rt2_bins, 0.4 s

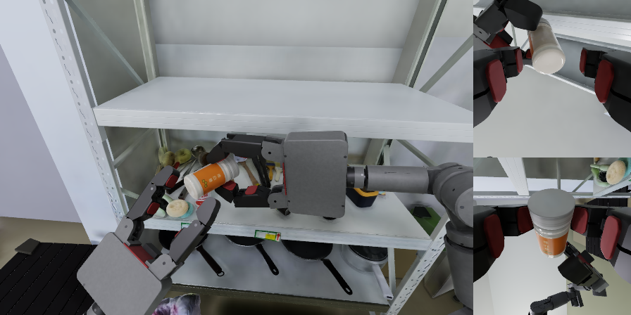R 589 49 320, 34 92 -19, -8 -18 -98, 37. L 536 102 307, 54 -56 62, 52 81 28, 106. Base. Camera 130 0 623, 87 0 -50, 0 -100 1

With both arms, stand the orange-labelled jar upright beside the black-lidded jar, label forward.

0 131 126 132 128 128 128 189 125 131 125 128 128 128 0 128 128 128
